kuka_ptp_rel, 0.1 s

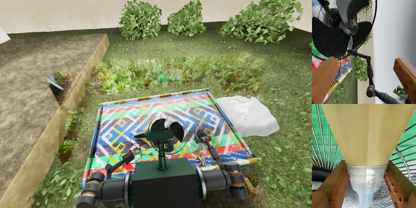R joints 161 -80 77 61 14 -64 2, 497 -516 42, 34 3 -94, -9 100 0, 27. L joints -112 -96 86 -111 -89 64 5, 358 217 255, 52 -85 2, -2 1 100, 50. Camera -115 33 1442, 68 -3 -73, -8 -100 -3

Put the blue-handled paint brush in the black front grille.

R: GRIP(47.4)
L: GRIP(50.0)
